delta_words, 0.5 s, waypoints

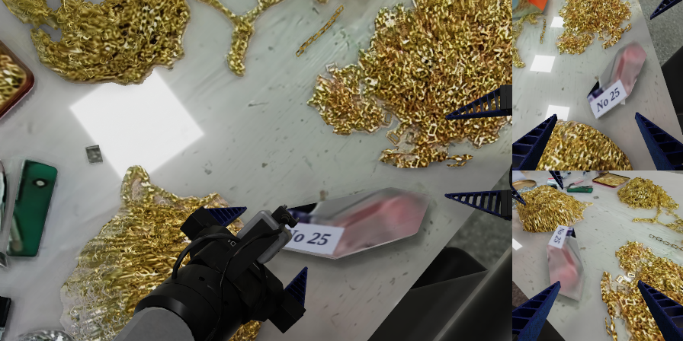R 255 869 220, -86 50 6, 7 0 100, 103. L 19 846 105, 48 70 52, 71 3 -70, 103. Camera 973, 0 97 22, 100 0 0

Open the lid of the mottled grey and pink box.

R right 22 down 28 near 54 ccw 8 tipright 1 L right 52 down 18 away 10 tipnear 5 cw 13 tipleft 3
